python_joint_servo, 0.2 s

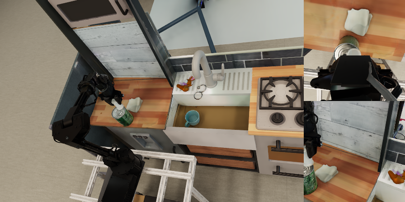R joints 26 -9 30 0 69 11, 216 103 135, -2 -1 -100, 25 -97 0, 28. Camera -152 -516 860, 41 49 -77, 31 -87 -38
arm.servo_j([0.454, -0.150, 0.527, 0.003, 1.208, 0.184])
arm.gripper.move(0.028)

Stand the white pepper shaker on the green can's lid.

arm.servo_j([0.526, -0.172, 0.564, -0.004, 1.197, 0.229])
arm.gripper.move(0.021)
